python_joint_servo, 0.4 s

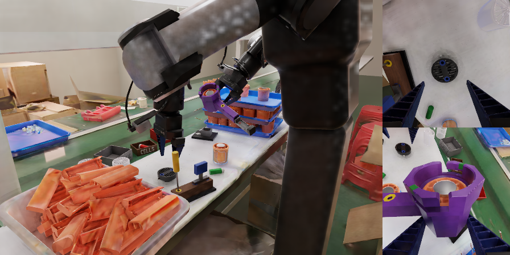R joints -57 -82 79 -132 -32 26 -71, 349 -106 172, 42 60 -68, 91 -32 28, 68. L joints -43 56 -52 -112 57 88 -40, 311 217 74, 4 10 -99, 93 -36 0, 80. Camera -192 761 439, 57 -75 -34, -80 -60 -1
right.servo_j([-0.996, -1.428, 1.374, -2.305, -0.561, 0.445, -1.247])
right.gripper.move(0.068)
left.servo_j([-0.755, 0.983, -0.902, -1.959, 0.990, 1.543, -0.695])
left.gripper.move(0.080)

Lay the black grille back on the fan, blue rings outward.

right.gripper.move(0.026)
left.servo_j([-0.714, 0.939, -0.950, -1.858, 0.920, 1.453, -0.643])
